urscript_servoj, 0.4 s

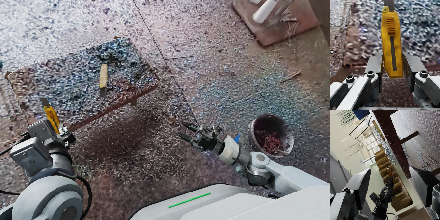R joints -95 53 4 103 121 -23 -22, 284 -26 272, 66 75 -8, -38 24 -89, 53. L joints 123 8 -37 -132 -97 -21 -54, 374 363 313, 69 19 -70, 27 -96 1, 23. Camera 191 161 864, 28 -23 -93, -26 -95 16
servoj([-1.6605, 0.9327, 0.0683, 1.8011, 2.1066, -0.3973, -0.3849]) # right
rq_move(121) # right
servoj([2.1471, 0.1413, -0.6488, -2.3121, -1.6891, -0.3676, -0.9352]) # left
rq_move(196) # left

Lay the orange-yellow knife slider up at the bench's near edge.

servoj([-1.6609, 0.9337, 0.0677, 1.8021, 2.1074, -0.3972, -0.3862]) # right
rq_move(119) # right
servoj([2.2230, 0.1978, -0.6804, -2.2913, -1.7070, -0.4379, -0.9293]) # left
rq_move(255) # left
